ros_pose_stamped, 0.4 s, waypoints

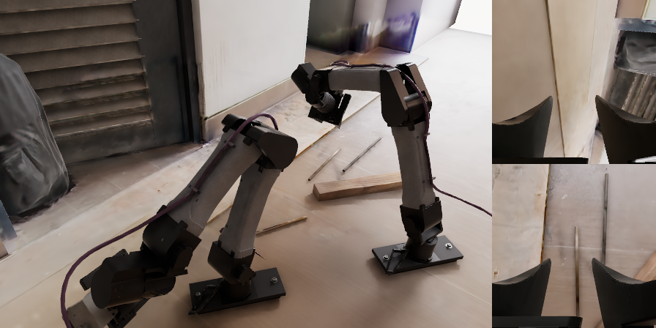R 468 -186 151, 51 -63 -59, -77 -64 1, 59. L 6 483 106, 43 67 -61, 51 38 77, 62. Camera -541 340 746, 80 -19 -57, -23 -97 0
right_pose: {position: {x: 0.4675, y: -0.1856, z: 0.1510}, orientation: {x: 0.808, y: -0.376, z: 0.408, w: 0.198}}
right_gripper: {position: 0.0593}
left_pose: {position: {x: 0.0055, y: 0.4830, z: 0.1060}, orientation: {x: 0.346, y: 0.828, z: 0.435, w: 0.078}}
left_gripper: {position: 0.0625}

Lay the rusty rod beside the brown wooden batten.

right_pose: {position: {x: 0.4675, y: -0.1856, z: 0.1509}, orientation: {x: 0.807, y: -0.375, z: 0.409, w: 0.200}}
right_gripper: {position: 0.0599}
left_pose: {position: {x: -0.0066, y: 0.4832, z: 0.0968}, orientation: {x: 0.333, y: 0.847, z: 0.412, w: 0.048}}
left_gripper: {position: 0.0637}
